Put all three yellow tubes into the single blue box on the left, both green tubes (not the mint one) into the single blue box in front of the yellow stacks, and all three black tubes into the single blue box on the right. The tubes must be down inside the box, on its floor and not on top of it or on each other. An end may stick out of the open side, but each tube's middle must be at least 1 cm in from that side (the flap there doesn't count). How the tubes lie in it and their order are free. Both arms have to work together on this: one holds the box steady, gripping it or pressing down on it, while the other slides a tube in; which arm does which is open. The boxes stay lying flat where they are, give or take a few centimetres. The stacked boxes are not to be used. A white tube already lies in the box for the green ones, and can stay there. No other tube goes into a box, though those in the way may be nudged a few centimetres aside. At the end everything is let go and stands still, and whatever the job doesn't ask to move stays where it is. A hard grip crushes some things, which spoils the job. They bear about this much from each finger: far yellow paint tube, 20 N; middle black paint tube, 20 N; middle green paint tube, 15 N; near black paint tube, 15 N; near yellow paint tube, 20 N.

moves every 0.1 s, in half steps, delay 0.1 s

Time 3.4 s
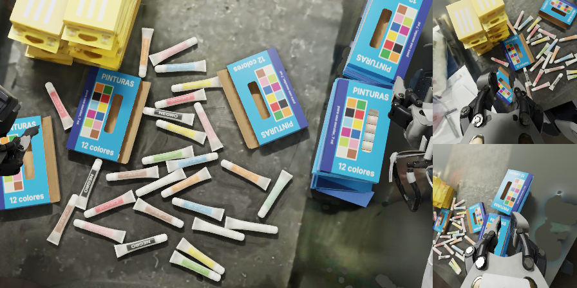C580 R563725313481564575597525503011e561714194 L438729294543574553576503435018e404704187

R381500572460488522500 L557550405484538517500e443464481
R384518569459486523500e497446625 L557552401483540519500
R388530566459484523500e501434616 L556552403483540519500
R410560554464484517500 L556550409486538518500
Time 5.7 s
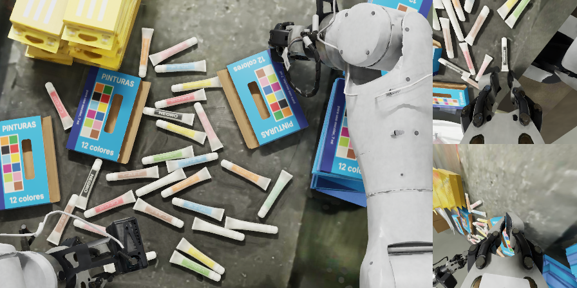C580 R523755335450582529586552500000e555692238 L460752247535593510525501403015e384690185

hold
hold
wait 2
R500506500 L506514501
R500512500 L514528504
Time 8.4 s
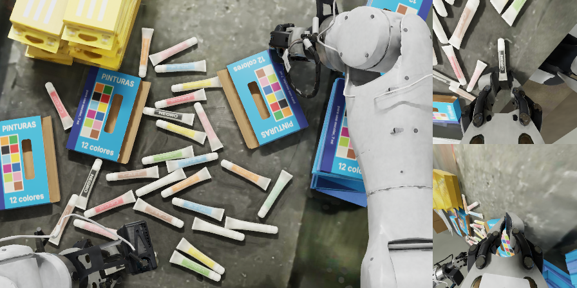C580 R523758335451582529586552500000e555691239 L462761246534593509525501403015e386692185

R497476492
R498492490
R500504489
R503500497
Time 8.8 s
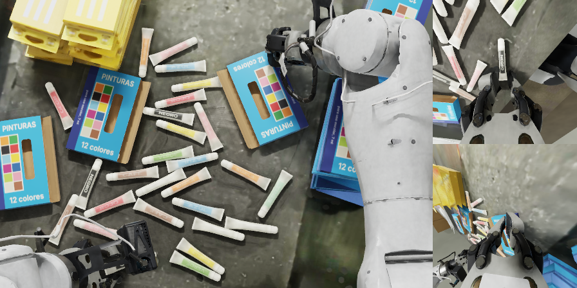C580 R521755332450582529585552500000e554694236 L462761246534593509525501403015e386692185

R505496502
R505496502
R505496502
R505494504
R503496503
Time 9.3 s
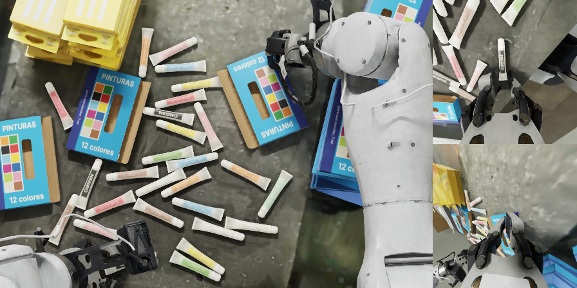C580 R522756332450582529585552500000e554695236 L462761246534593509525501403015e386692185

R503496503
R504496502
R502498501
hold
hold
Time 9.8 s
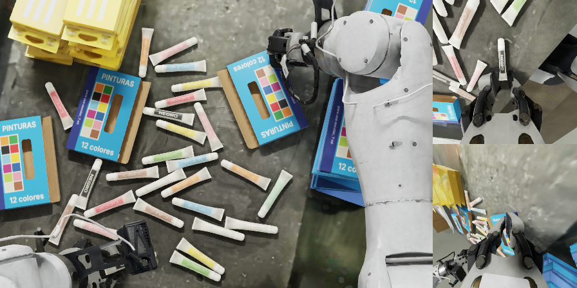C580 R522755332451582529586552500000e555695236 L462761246534593509525501403015e386692185

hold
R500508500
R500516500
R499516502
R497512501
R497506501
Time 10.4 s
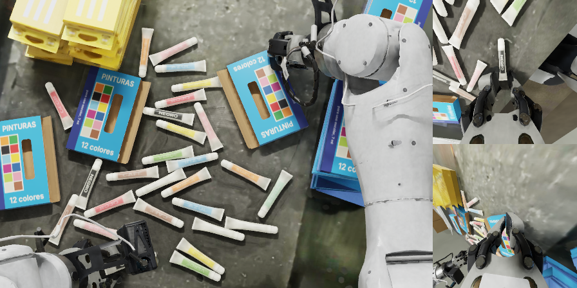C580 R523758332451582529586552500000e555694236 L462761246534593509525501403015e386692185

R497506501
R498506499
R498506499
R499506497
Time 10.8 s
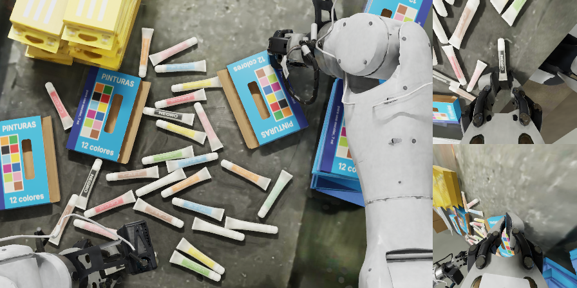C580 R523758333450582529586552500000e555694237 L462761246534593509525501403015e386692185

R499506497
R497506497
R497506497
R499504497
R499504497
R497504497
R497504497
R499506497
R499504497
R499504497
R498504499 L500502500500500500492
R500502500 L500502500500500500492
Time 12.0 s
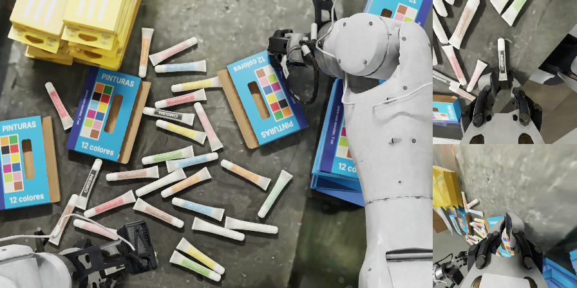C580 R523758333450582529585552500000e555694237 L462761246534593509525501403013e386692185

hold
hold
L502478501
L503456503
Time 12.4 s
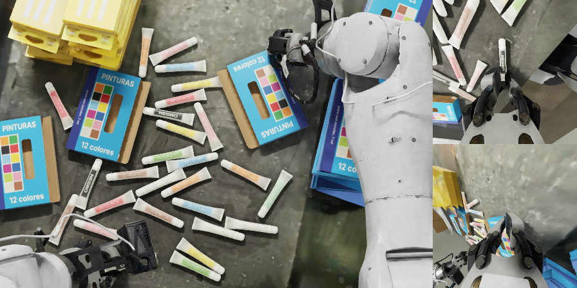C580 R523758333450582529585552500000e555694237 L462761246534594509525500403005e387693186

L538454539505498504500
L566466573508496512500
L595472592510496511500
L600478599510496511500e581550639
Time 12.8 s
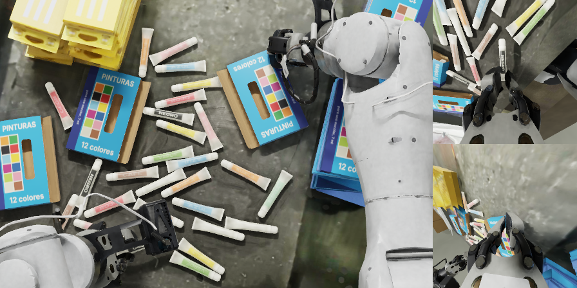C580 R523758333450582529585552500000e555694237 L467755253529595511526503404005e393699192

L600482599510496511500e539500699
L593484600511498516500
L576490595510500517500
L567494585509500515500
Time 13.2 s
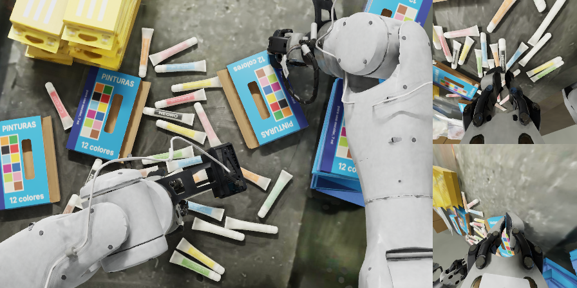C580 R523758333450582529585552500000e555694237 L489752274518597518531512406005e407702228

L552502560507498510500
L538508543506498507500
Re509496504 L518508519e519484530
Re509496504 L506502505e501484522
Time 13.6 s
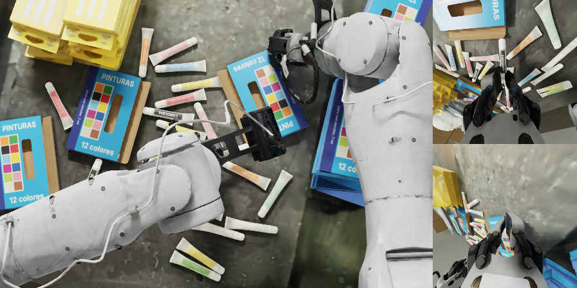C580 R522758333450582529585552500000e555694237 L499752285512597522531518407005e418698243

R503504499
R503502499
R503502499 L496502498
R503502499
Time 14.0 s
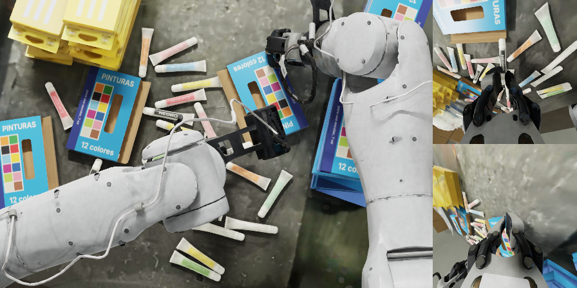C580 R522758333450581529585552500000e555693237 L499752286512597523531518407005e418696246

R503502499
R503502499
R503502499
R503502499
R503502499
R503502499
R503502499
L500510500
R500502500 L497518501
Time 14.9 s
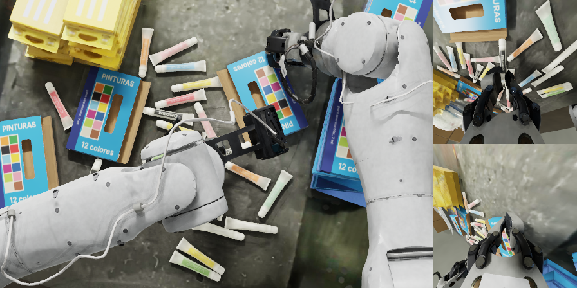C580 R522758333450581529585552500000e555693237 L499752286512597523531518407005e418696246

L494524499
L494524499e490484517
L498520499e493478525
L499512508
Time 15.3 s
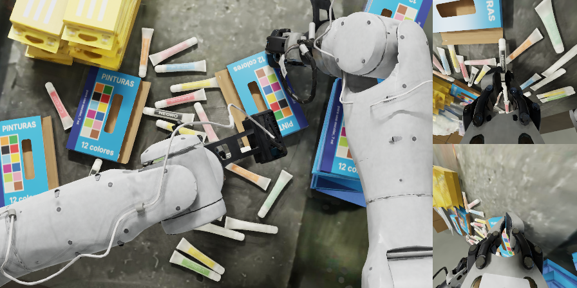C580 R522758333450581529585552500000e555693237 L499756285513597522531517407005e417695246

L509506510
L516506509
L528500510e524484526
L534500513e528478530
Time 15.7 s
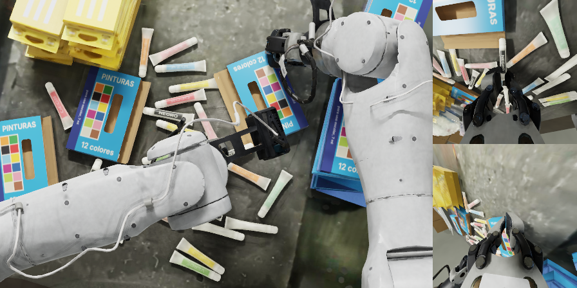C580 R522758333450581529585552500000e555693237 L500758286512597523531518407005e418694249

L533502519505502494500
L534506517506502485500
L531508514504500486500
L530510511502500490500
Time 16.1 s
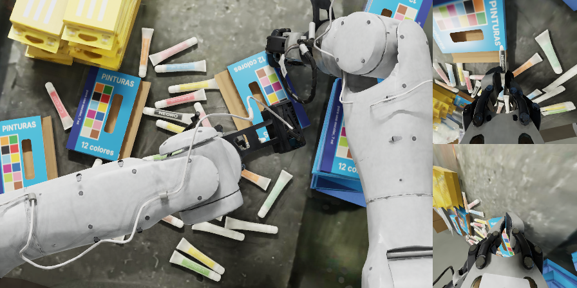C580 R522758333450582529585552500000e555693237 L508759289518595525532518407005e421692252

L525504509
L518502504e513492510
L512500503e506492511
L505498504
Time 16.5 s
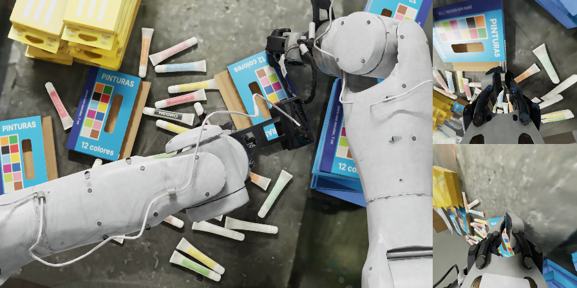C580 R522758333450582529585552500000e555693237 L512760291522594525532518407005e423692252

hold
hold
hold
L502498501501500498513
R500502500 L502500501501500498513
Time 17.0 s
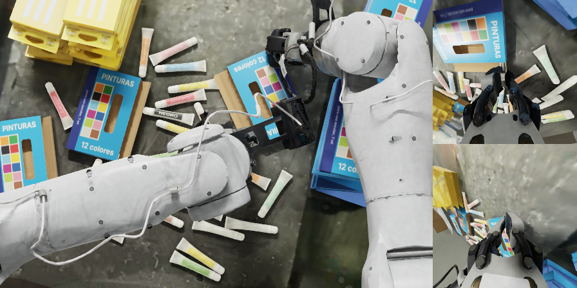C580 R522758333450582529585552500000e555693237 L512760291522594526532518407006e423691253

L491502496502500495508
L479504493504498491500
L473506488
L473504488
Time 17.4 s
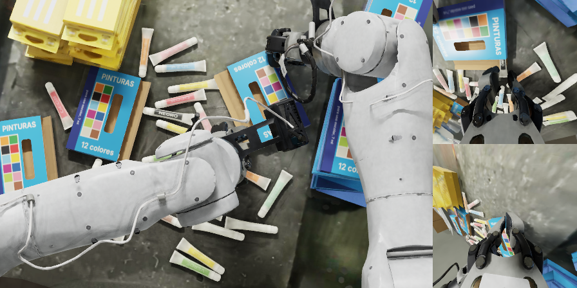C580 R522758333450582529585552500000e555693237 L511760291525593528533518407016e420692252

L485500494
L495502498
hold
hold
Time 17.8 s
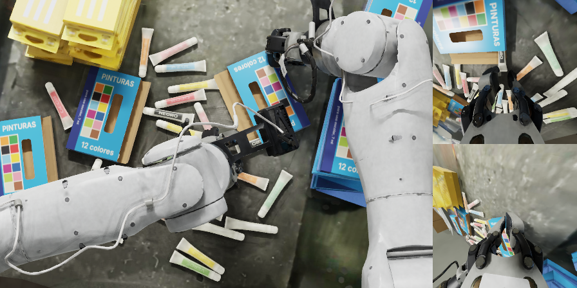C580 R522758333450582529585552500000e555693237 L508761289526593528533518408016e416692251

L501502498500500500491
L504502495500500500491
L512502499500500500495
L516502503
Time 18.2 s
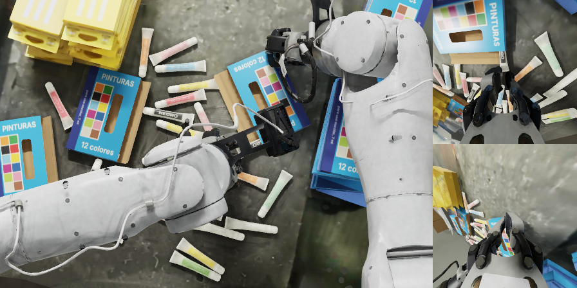C580 R522758333450582529585552500000e555693237 L508761289526593528534518408006e417692250

L517502505
L518500508
L515498506
L508498506
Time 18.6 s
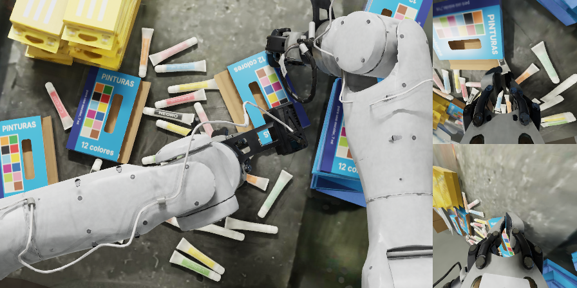C580 R522758333450582529585552500000e555693237 L511761289525593527534518408005e420692251

L485484504
L463468505
L471474507
L491490505
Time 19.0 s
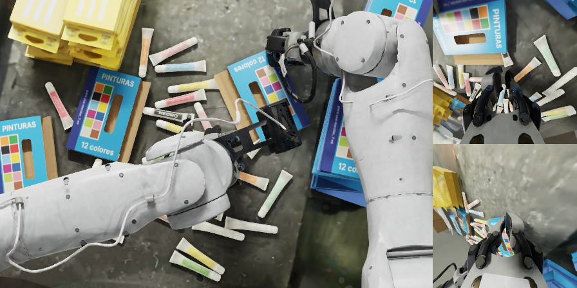C580 R522758333450582529585552500000e555693237 L508758290525593527534518408005e417691251

hold
hold
hold
L496484500500508500517
L489472500500514500517
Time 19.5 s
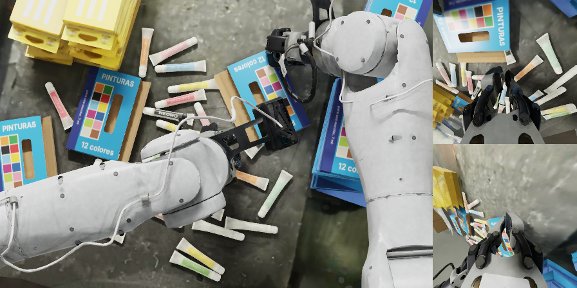C580 R522758333450582529585552500000e555693237 L507757290526593527533518407007e415690251

L473476501502528501510
L463484499503542499500
L453490501501546498500
L452494500500548500500
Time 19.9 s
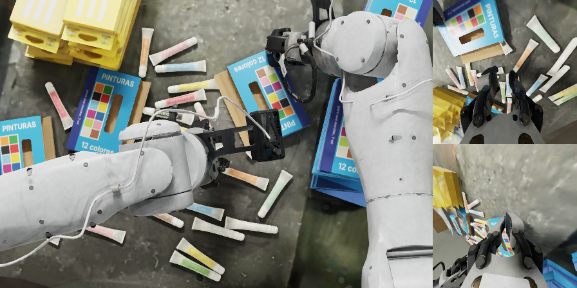C580 R522758333450582529585552500000e555693237 L502753289533592520509518402020e408686253

L452494500502550501500
L452494499502550501500
L452496500502548501500
L451496502502548501500
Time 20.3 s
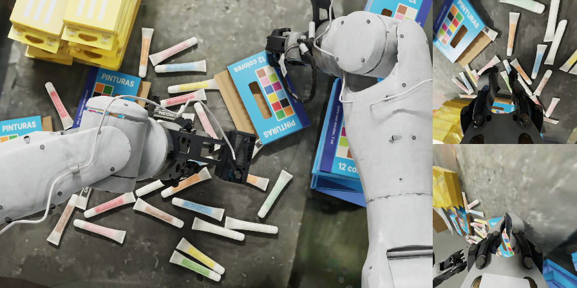C580 R522758333450582529585552500000e555693237 L493752287538592506472518406020e398679254

L448498503501548503500
L451498502501548503500
L453498503500548500500
L452498500500548500500e494420539
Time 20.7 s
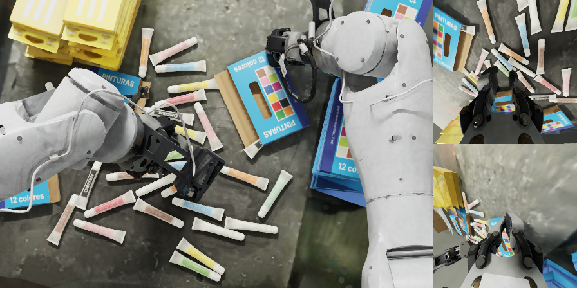C580 R522758333450582529585552500000e555693237 L483751287539592492439519423020e394672255

L446498504503548503500
Re508494506 L445498506503550503500
Re508494506 L451498502501550503500
L452498500499548502500e522432534
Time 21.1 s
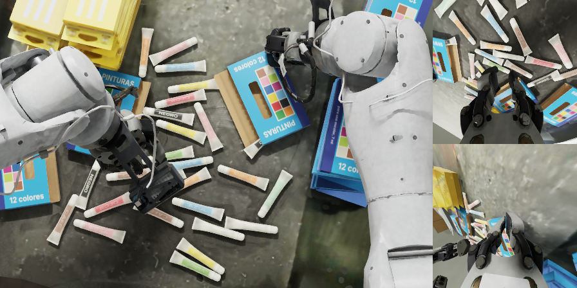C580 R522758333450582529585552500000e556693237 L473751286533592479415519451020e394660261

L454498499501550503500e529434533
L447500505502552505500
L453500503501550503500
L453500501502550501500
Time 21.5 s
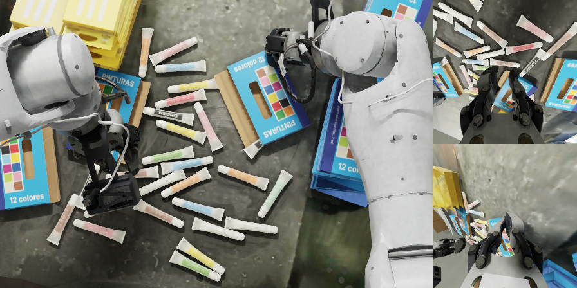C580 R522758333450582529585552500000e556693237 L464751286523592468403519485020e399649267

L454500499501550503500
L457500498501548503500
L463502499500542500500
L465504500500538500500
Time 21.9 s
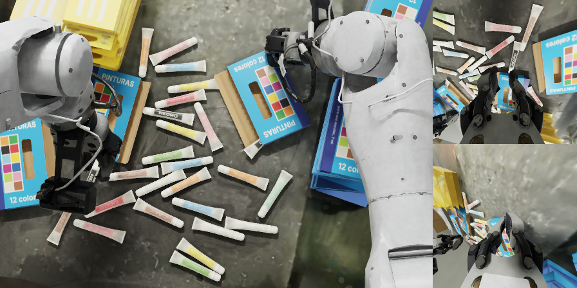C580 R522758333450582529585552500000e556693237 L456751285510592462404519521020e403645269

L473506501501528503500
L480506500501520503500
L491504500500512500500
hold
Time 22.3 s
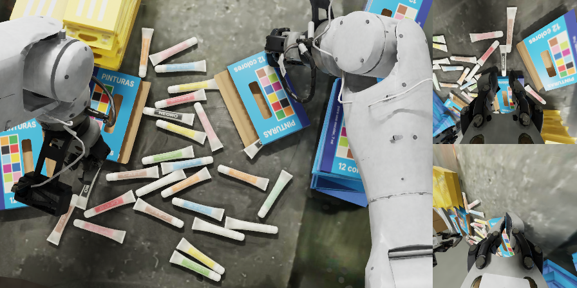C580 R522758333450582529585552500000e556693237 L451752285502592461410519538020e404644270

hold
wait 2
R500502500 L501512494
L501524487
L501532483
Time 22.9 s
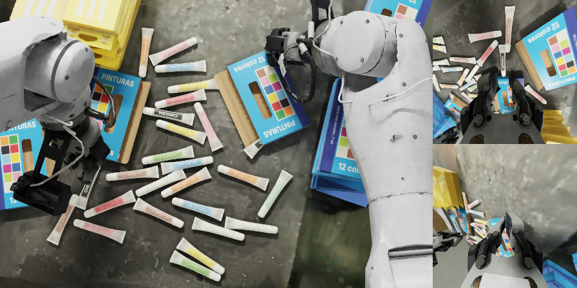C580 R522758333450582529585552500000e556693237 L451753285502592461410519539020e405644270

L499534482
L500528489
L501524494
L503518499
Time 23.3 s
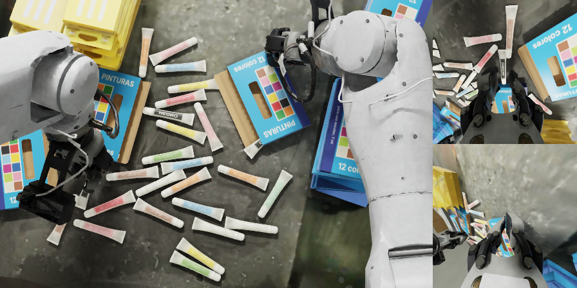C580 R522758334450582529585552500000e556693238 L451759283502592461410519539020e406647270

L501512498
L501506498
L501504498
hold
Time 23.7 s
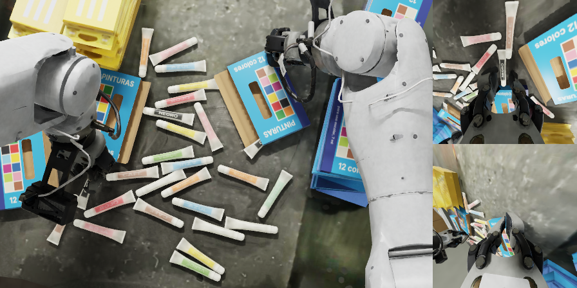C580 R522758334450582529585552500000e556693238 L451761283502592461410519539020e407649270

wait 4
L500502500500498500486
L500502500500498500486
L500502500500500500492
L500500500
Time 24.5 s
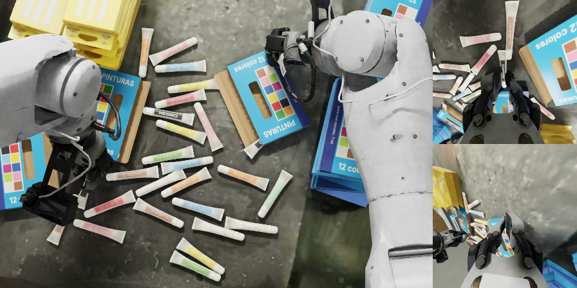C580 R522758334450582529585552500000e556693238 L451761282502592461410519539006e407649270

L501478498
L501456498500498500500
L511458505502478501500
L521474507504460502500
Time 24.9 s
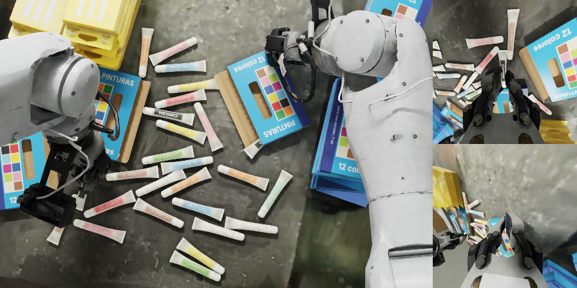C580 R522758334450582529585552500000e556693238 L452757282503592461408518536005e405647270

L526484510504454502500
L528488510504452502500
L530492511504450502500
L528494510504450502500
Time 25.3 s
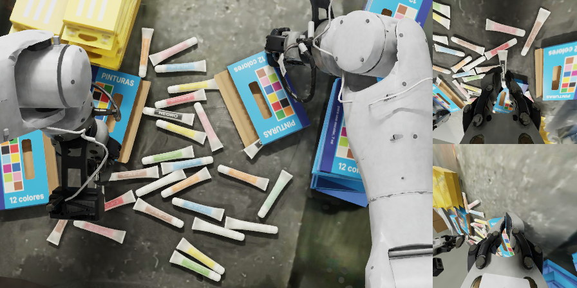C580 R522758334450582529585552500000e556693238 L457753284513593467401515503005e400647267

L529494513503450503500
L530494511501450503500
L532494512502450501500
L530494511501450503500
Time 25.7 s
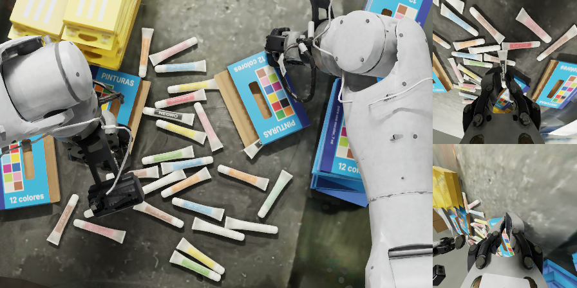C580 R522758334450582529585552500000e556693238 L462752286521595475405513471005e396651265

L530496511501450503500e493518490
L532496512499450502500e499510497
L526496516499450506500
L532496516500452504500
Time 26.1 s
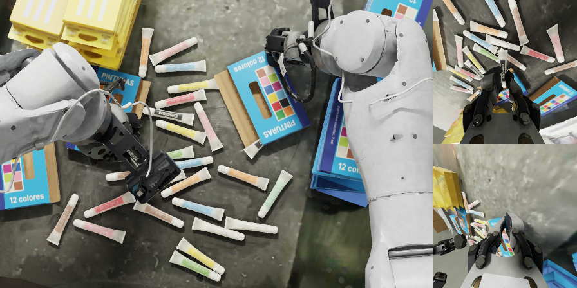C580 R522758334450582529585552500000e556693238 L468752289526595485423511437005e394655262

L534498513501452503500
L534498513500450504500e518492513
L534498513498452504500e523492517
L529496517499454506500
